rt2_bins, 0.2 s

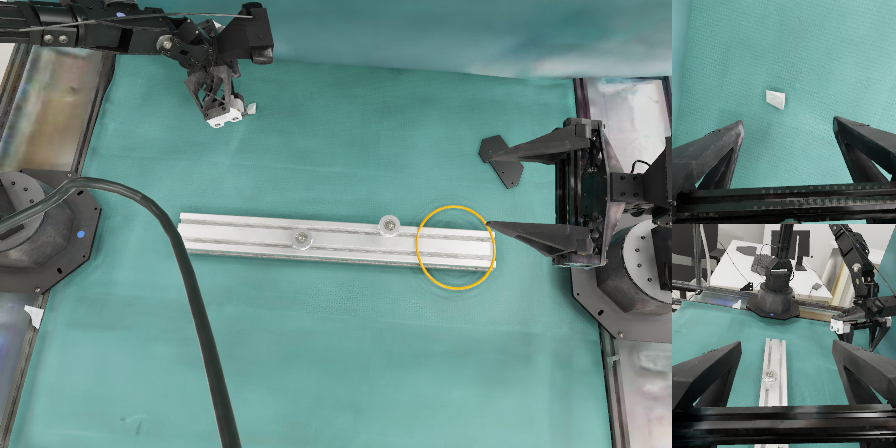R 1 -180 297, -1 100 -2, 98 1 19, 66. L 241 169 85, 23 -29 -93, -95 -29 -14, 66. Camera -227 -21 778, 34 2 -94, 8 -100 1

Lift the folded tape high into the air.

0 128 128 128 128 128 128 0 137 127 111 156 148 120 0
